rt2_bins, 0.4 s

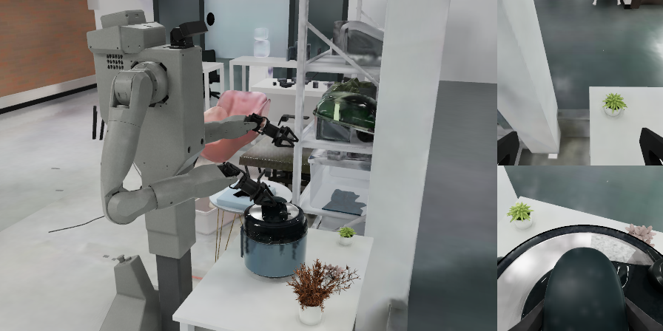R 468 -12 301, 79 26 -56, 32 -95 0, 53. L 446 410 419, 92 1 -39, 0 -100 -2, 89. Camera 936 -1670 1080, -31 89 -34, 95 33 0

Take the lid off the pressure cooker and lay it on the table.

0 127 128 144 128 129 129 220 128 141 136 128 128 129 2
